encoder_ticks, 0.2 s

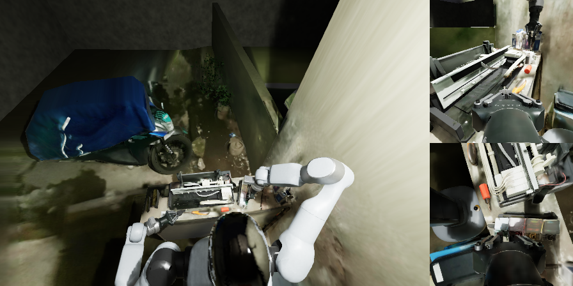R joints 64 64 -133 114 85 -22 -22, 367 -190 105, -2 15 -99, 97 -22 -6, 13. L joints 111 -57 -55 -110 -21 -2 61, 303 220 77, 50 -78 -38, -84 -54 -1, 2. Camera -46 65 1226, 62 -4 -79, -3 -100 3
2777,2772,536,3340,3011,1793,1796,13,3316,1405,1419,793,1812,2024,2740,2

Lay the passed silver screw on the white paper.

2776,2771,507,3299,3023,1779,1784,12,3344,1382,1374,824,1786,1998,2744,0
